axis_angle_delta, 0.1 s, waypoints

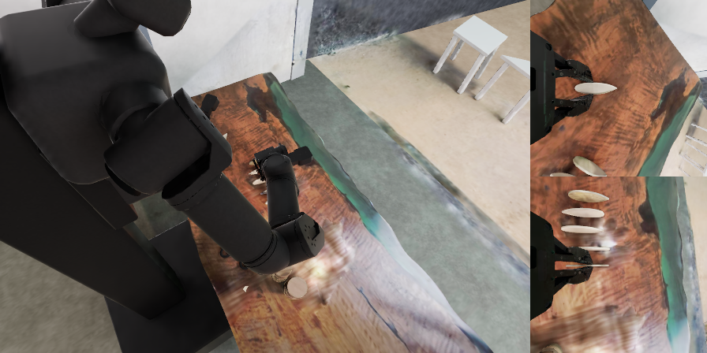R 324 -97 28, 18 -4 -98, -19 -98 0, 4. L 249 255 13, 37 21 -90, 52 -85 1, 30. Camera -21 -528 960, 30 47 -83, 84 -54 0

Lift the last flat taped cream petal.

right rotation: 0.62 0.78 0.10 0.9; gripper: 0.0
left position: -0.1 0.1 0.1; rotation: 0.18 0.07 -0.98 0.5; gripper: 2.2
